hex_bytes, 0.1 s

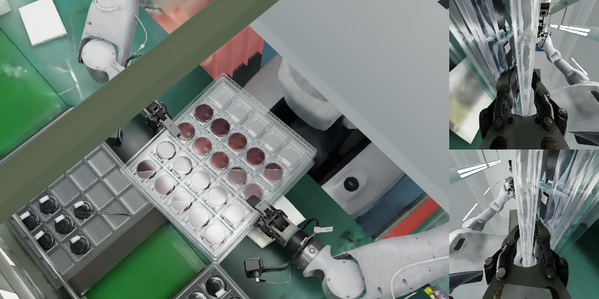R -110 1056 414, 71 14 -69, -10 99 9, 24. L 62 1059 253, -71 14 69, -10 -99 9, 25. Camera 1150, 0 94 34, 100 0 0

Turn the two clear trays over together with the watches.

80180F802800800800FFF8007F1804800800800FFF
